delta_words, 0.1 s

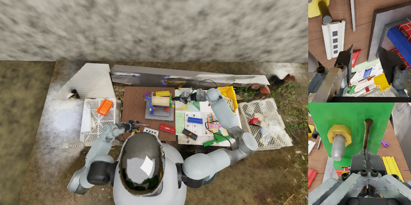R 134 1112 413, -86 49 10, 10 -2 99, 3. L -120 1225 239, 56 78 28, 8 -39 92, 34. Camera 1337, 0 94 33, 100 0 0

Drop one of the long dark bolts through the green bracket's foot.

R down 7 near 1 tipaway 0 close 3 L right 0 open 1
